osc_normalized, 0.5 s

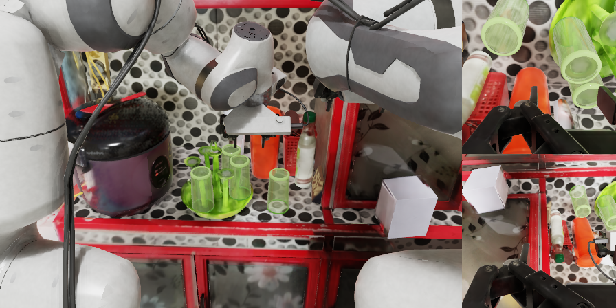R 354 -177 407, 49 0 -87, 2 100 2, 87. L 590 8 189, 35 2 -94, -4 100 1, 64. Camera -308 -6 738, 84 6 -54, 5 -100 -2

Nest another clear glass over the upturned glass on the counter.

[0.000, 0.000, 0.000, 0.000, 0.000, 0.000, -0.99, 0.003, 0.093, 0.042, 0.001, 0.012, 0.110, -0.47]
